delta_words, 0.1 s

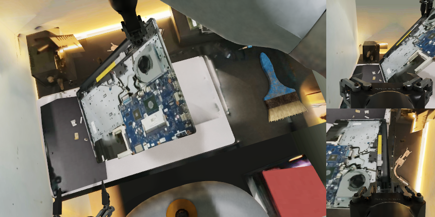R -62 486 278, 6 100 3, -33 -1 94, 35. L -203 626 -39, -18 28 94, 98 -1 19, 102. Camera 749, -1 97 23, 100 1 0

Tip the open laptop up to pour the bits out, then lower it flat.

R right 5 up 1 away 7 tipaway 1 tipright 1 close 35 L right 0
